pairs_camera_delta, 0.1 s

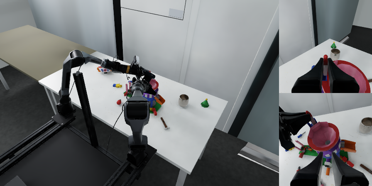R 48 -38 1165, 27 -1 96, 81 54 -22, 16. L 57 -138 1278, 96 14 22, 9 62 -78, 8. Camera 948, 1 -77 -63

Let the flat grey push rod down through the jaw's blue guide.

R: position x=+0 y=+0 z=+0 rotation rx=+0.0 ry=+0.0 rz=+0.1 grip=+1 | L: position x=-2 y=+12 z=+13 rotation rx=-0.4 ry=-1.0 rz=+0.6 grip=-8
